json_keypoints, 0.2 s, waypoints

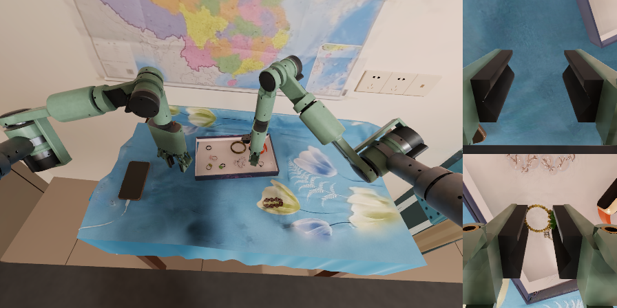R 585 -81 49, 2 0 -100, 97 -25 2, 17. L 526 187 73, 0 0 -100, -34 -94 0, 37. Base. Head 0 52. Camera 106 0 690, 61 1 -79, 4 -100 2
{"right": {"points": [582.4, -80.9, 169.4, 567.2, -75.9, 49.0, 603.3, -85.2, 49.9]}, "left": {"points": [526.1, 187.1, 192.6, 516.7, 160.1, 72.7, 536.0, 213.4, 72.6]}, "base": [0.0, 0.0, 0.000], "head": [0.000, 0.907]}

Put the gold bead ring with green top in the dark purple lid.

{"right": {"points": [592.0, -78.5, 144.1, 568.5, -73.0, 23.8, 618.3, -84.7, 24.4]}, "left": {"points": [525.7, 187.3, 192.6, 516.5, 159.5, 72.7, 536.4, 213.9, 72.5]}, "base": [-0.1, 0.0, 0.000], "head": [0.000, 0.906]}
